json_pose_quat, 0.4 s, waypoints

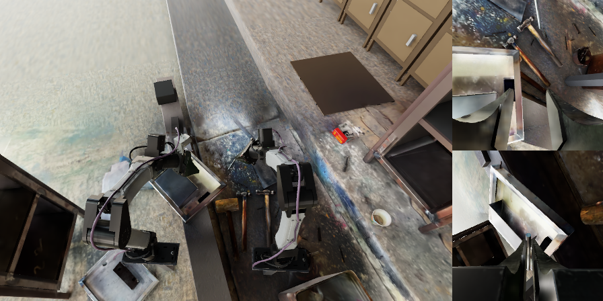R 417 -80 453, 48 54 -69, -26 -67 -70, 5. L 311 104 521, 39 -76 -52, -66 -62 42, 39. Camera -157 -48 1362, 56 2 -83, 5 -100 0
{"right": {"position": [0.417, -0.080, 0.453], "rotation": [0.345, -0.894, 0.217, -0.185], "gripper": 0.005}, "left": {"position": [0.311, 0.104, 0.521], "rotation": [0.352, 0.836, -0.253, 0.338], "gripper": 0.039}}

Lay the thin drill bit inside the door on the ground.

{"right": {"position": [0.382, -0.060, 0.524], "rotation": [0.407, -0.861, 0.022, -0.305], "gripper": 0.000}, "left": {"position": [0.288, 0.056, 0.534], "rotation": [0.391, 0.818, -0.216, 0.362], "gripper": 0.038}}
